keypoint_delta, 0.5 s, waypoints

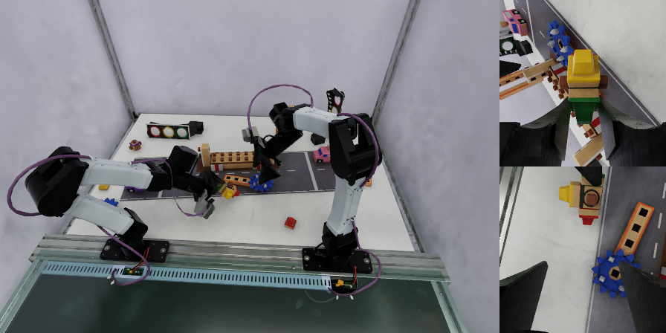R 19 685 695, -74 64 -20, -19 8 98, 86. L -107 733 676, 77 61 19, -57 79 -24, 31. Camera 819, -1 69 73, 100 1 0

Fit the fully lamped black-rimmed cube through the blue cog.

R496498501503505505503502496 L541485510530455525492501508
